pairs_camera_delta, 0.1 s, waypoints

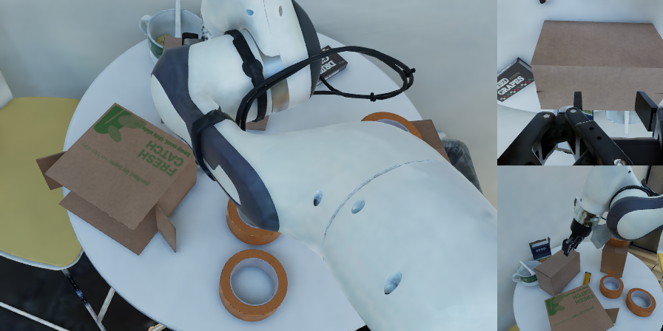R -37 -167 804, -10 8 99, -99 -4 -10, 55. Camera 824, 12 -51 -85

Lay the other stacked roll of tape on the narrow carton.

position x=+4 y=+86 z=+8 rotation rx=+2.5 ry=-0.1 rz=+1.4 grip=+1
